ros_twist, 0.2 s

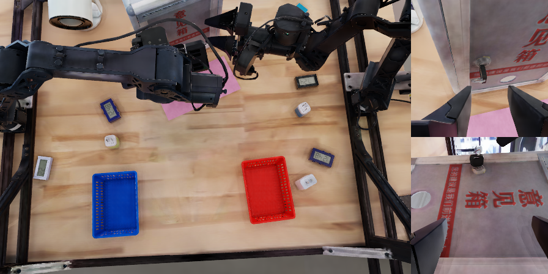R 155 -61 152, 25 97 -4, 3 4 100, 75. L 94 50 174, 72 7 -69, 16 -98 8, 30. Camera -247 -25 848, 21 -1 -98, -6 -100 0

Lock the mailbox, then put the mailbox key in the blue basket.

right_twist: {linear: {x: -0.002, y: 0.000, z: -0.001}, angular: {x: 0.00, y: 0.00, z: 0.01}}
right_gripper: {position: 0.077}
left_twist: {linear: {x: 0.020, y: 0.005, z: -0.023}, angular: {x: 0.01, y: 0.00, z: 0.12}}
left_gripper: {position: 0.031}
